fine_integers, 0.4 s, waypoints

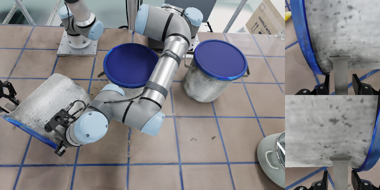R 579 -502 176, 16 20 -97, 88 -47 5, 41. L 709 -262 145, -10 -54 -84, -87 45 -19, 40. Camera 867 4 795, -49 6 -87, 2 100 6
57938,-50183,17590,-25991,-15640,-3687,4062,70854,-26185,14510,13451,-23429,6151,4041

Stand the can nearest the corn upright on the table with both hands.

57940,-50169,17265,-26007,-15633,-3639,4030,70729,-26680,14000,13426,-23424,6167,3970
